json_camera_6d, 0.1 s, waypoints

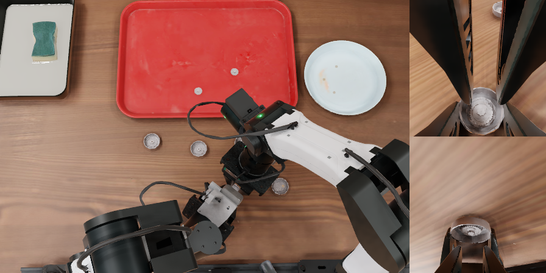R 64 106 885, -27 56 78, 76 62 -18, 18. L 51 123 905, 56 -52 65, 77 61 -18, 35. Camera 913, 0 -30 -95
{"right": {"position": [0.064, 0.106, 0.885], "rotation": [0.591, -0.542, 0.597, 0.759, 0.625, -0.184], "gripper": 0.018}, "left": {"position": [0.051, 0.123, 0.905], "rotation": [0.300, -0.606, -0.737, 0.774, 0.606, -0.183], "gripper": 0.035}}

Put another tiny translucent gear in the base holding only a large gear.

{"right": {"position": [0.088, 0.060, 0.868], "rotation": [0.576, -0.582, 0.573, 0.761, 0.638, -0.116], "gripper": 0.017}, "left": {"position": [0.052, 0.123, 0.905], "rotation": [0.304, -0.611, -0.731, 0.776, 0.604, -0.183], "gripper": 0.030}}
